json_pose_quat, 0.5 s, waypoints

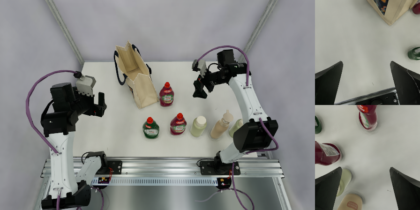R 332 -181 245, 28 67 -69, 91 -42 -3, 85. L 215 289 291, 78 -21 -59, -26 -96 0, 85. Camera -179 4 938, 52 2 -86, 1 -100 -1
{"right": {"position": [0.332, -0.181, 0.245], "rotation": [0.225, -0.777, -0.490, -0.325], "gripper": 0.085}, "left": {"position": [0.215, 0.289, 0.291], "rotation": [0.058, 0.884, -0.120, 0.448], "gripper": 0.085}}

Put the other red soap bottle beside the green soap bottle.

{"right": {"position": [0.373, -0.126, 0.249], "rotation": [0.245, -0.721, -0.560, -0.327]}, "left": {"position": [0.228, 0.326, 0.292], "rotation": [0.021, 0.880, -0.038, 0.472]}}
